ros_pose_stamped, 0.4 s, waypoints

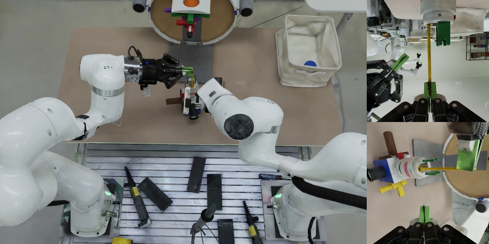R 298 -56 247, 71 16 -68, 70 -5 71, 0. L 347 22 289, 14 -95 -27, 99 15 0, 4. Camera -245 18 1165, 42 2 -91, 2 -100 -1
right_pose: {position: {x: 0.2980, y: -0.0556, z: 0.2466}, orientation: {x: 0.643, y: 0.655, z: 0.332, w: 0.218}}
right_gripper: {position: 0.0000}
left_pose: {position: {x: 0.3470, y: 0.0220, z: 0.2886}, orientation: {x: 0.520, y: 0.602, z: -0.395, w: 0.459}}
left_gripper: {position: 0.0038}

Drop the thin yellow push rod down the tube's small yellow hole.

right_gripper: {position: 0.0004}
left_pose: {position: {x: 0.3478, y: 0.0215, z: 0.2764}, orientation: {x: 0.519, y: 0.603, z: -0.394, w: 0.459}}
left_gripper: {position: 0.0000}
